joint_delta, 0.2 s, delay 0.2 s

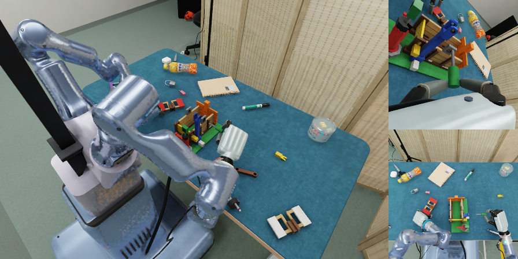R joints 16 -102 1 -55 -95 101 22, 345 -213 171, 42 79 -45, 72 1 70, 15, tips -6 77 132, -4 117 138, -12 86 85, -30 85 81, -49 91 78. L joints -76 -126 -23 -60 -33 104 9, 373 201 11, 45 -19 -87, 34 94 -2, 80, tips -9 47 136, -8 144 144, 5 86 86, 23 87 81, 41 93 79. Camera -130 -521 780, 49 47 -73, 68 -73 0

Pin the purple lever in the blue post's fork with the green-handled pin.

R500500500500500500500485t500500500i500499500m500500500 L514548495374488574467505t500500500i500500500r500500500
